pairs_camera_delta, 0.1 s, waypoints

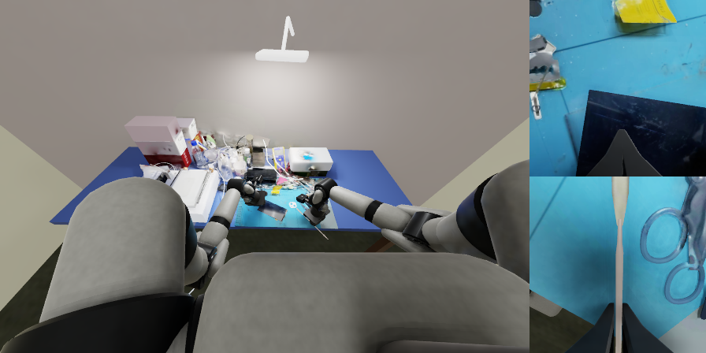R 222 214 743, -1 71 70, 81 -41 42, 5. L -3 128 802, 48 35 81, 87 -5 -49, 0. Base. Camera 698, 0 -70 -72

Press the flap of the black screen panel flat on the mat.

R: position x=-1 y=-1 z=+0 rotation rx=+0.3 ry=+0.0 rz=-0.5 grip=-5 | L: position x=+0 y=+0 z=+0 rotation rx=+0.2 ry=-0.7 rz=-0.1 | base forward=+0 left=+0 turn_left=+0.0
